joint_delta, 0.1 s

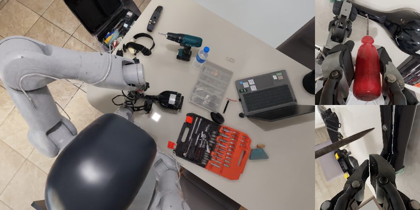R joints -61 -97 10 -87 50 20 -73, 344 190 49, 80 24 -55, -52 -15 -84, 0. L joints 113 73 -120 -118 -139 41 2, 344 138 203, 8 -1 -100, 66 -75 6, 33. Camera 199 -61 1086, 14 10 -99, 56 -83 0

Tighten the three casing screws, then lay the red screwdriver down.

R497502500501506506500500 L509503503501503494503467
